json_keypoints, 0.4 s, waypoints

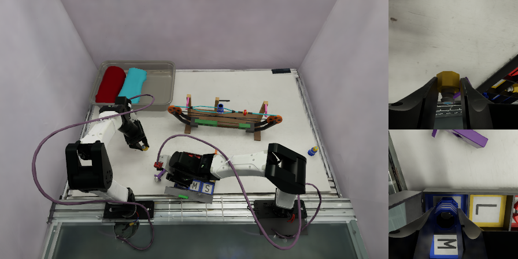R 113 100 48, 14 57 -81, 97 -23 0, 24. L 254 260 82, 11 -20 -97, 37 -90 23, 25. Camera -172 23 944, 51 2 -86, 0 -100 -2
{"right": {"points": [96.1, 31.7, 144.8, 91.5, 105.0, 47.5, 134.0, 95.0, 47.7]}, "left": {"points": [240.8, 284.8, 198.8, 262.8, 240.2, 87.4, 246.0, 280.7, 76.9]}}

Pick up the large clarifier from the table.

{"right": {"points": [96.8, 27.9, 139.9, 102.0, 96.6, 41.2, 121.5, 92.2, 41.1]}, "left": {"points": [212.0, 323.8, 185.5, 259.0, 271.1, 88.0, 261.7, 289.7, 81.2]}}
